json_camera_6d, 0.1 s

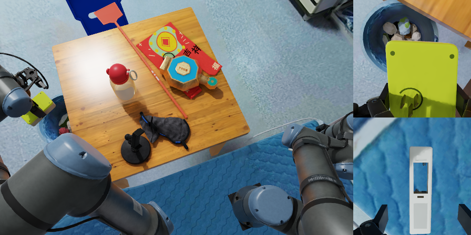R 528 124 1011, 0 35 94, -34 88 -33, 87. L -541 -33 993, 0 35 94, 75 62 -23, 74. Camera 1046, 0 -35 -94
{"right": {"position": [0.528, 0.124, 1.011], "rotation": [0.941, 0.318, -0.115, -0.338, 0.880, -0.332], "gripper": 0.087}, "left": {"position": [-0.541, -0.033, 0.993], "rotation": [0.659, -0.706, 0.261, 0.752, 0.618, -0.227], "gripper": 0.074}}

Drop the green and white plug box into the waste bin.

{"right": {"position": [0.528, 0.124, 1.011], "rotation": [0.941, 0.318, -0.115, -0.338, 0.881, -0.332], "gripper": 0.087}, "left": {"position": [-0.548, -0.031, 0.996], "rotation": [0.658, -0.706, 0.263, 0.753, 0.616, -0.231], "gripper": 0.034}}
